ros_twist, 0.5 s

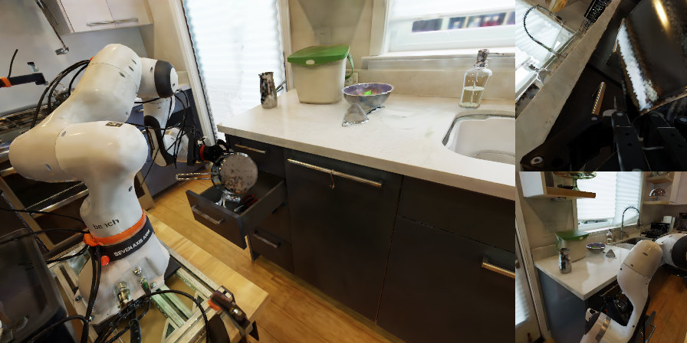R 512 162 -82, 29 -96 3, -50 -18 -84, 9. Camera -94 -567 377, 61 61 -51, 65 -75 -14

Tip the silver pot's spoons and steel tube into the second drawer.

twist: {linear: {x: -0.073, y: -0.104, z: 0.131}, angular: {x: 0.90, y: -0.91, z: -0.19}}
gripper: {position: 0.000}
